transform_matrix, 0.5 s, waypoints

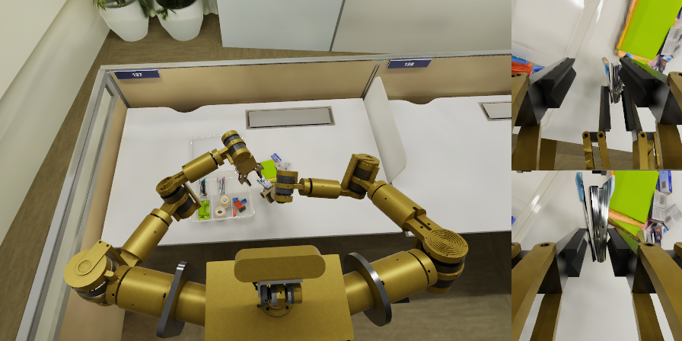R 445 -39 69, 49 7 -87, 51 -83 22, 24. L 479 25 99, 4 -21 -98, 50 -84 20, 50. Camera -86 43 1266, 46 -2 -89, -5 -100 -1
right matrix: 0.707 0.509 0.490 0.445 0.552 -0.831 0.068 -0.039 0.442 0.222 -0.869 0.069; gripper: 0.024
left matrix: 0.865 0.500 0.035 0.479 0.495 -0.842 -0.215 0.025 -0.078 0.203 -0.976 0.099; gripper: 0.050

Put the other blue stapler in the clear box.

right matrix: 0.705 0.513 0.489 0.445 0.554 -0.829 0.071 -0.037 0.442 0.221 -0.869 0.071; gripper: 0.000
left matrix: 0.849 0.525 0.062 0.473 0.524 -0.818 -0.238 -0.016 -0.075 0.234 -0.969 0.099; gripper: 0.052
